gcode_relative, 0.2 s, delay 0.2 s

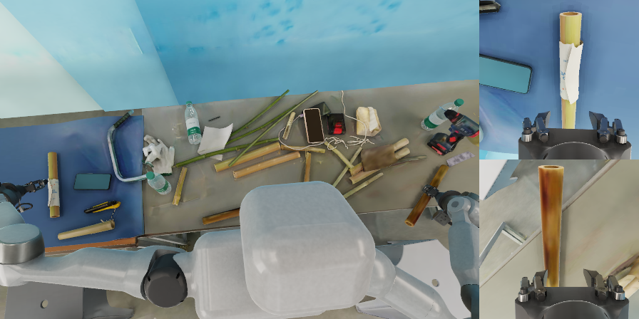R 207 -766 87, 36 -34 -87, 69 72 0, 60. L 390 849 117, 49 9 -87, -18 98 0, 64. Camera 26 40 1198, 34 -2 -94, -9 -100 -1

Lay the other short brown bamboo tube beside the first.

T1 G91 G1 X0.3 Y0.1 Z0.1 A-0.1 B-0.2 C0.2 S60.0
T2 G91 G1 X0.0 Y0.0 Z0.0 A0.0 B0.0 C0.0 S64.2
